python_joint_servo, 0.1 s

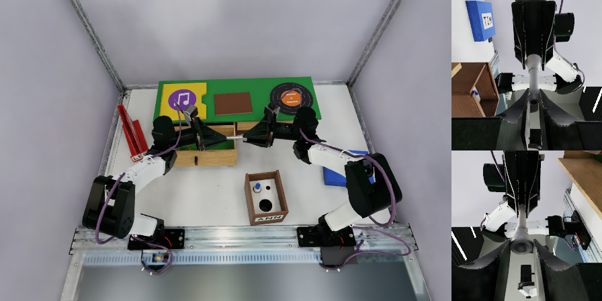R joints 21 87 45 43 -61 89, 277 -25 254, 15 99 0, -1 0 -100, 27. L joints -16 79 38 39 57 -87, 274 57 254, 28 -96 -1, 0 -1 100, 10. Camera -178 35 956, 50 1 -87, -1 -100 -2
right.servo_j([0.362, 1.526, 0.778, 0.748, -1.060, 1.552])
right.gripper.move(0.027)
left.servo_j([-0.281, 1.378, 0.671, 0.675, 1.000, -1.520])
left.gripper.move(0.010)

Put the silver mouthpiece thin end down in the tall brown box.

right.gripper.move(0.000)
left.gripper.move(0.032)
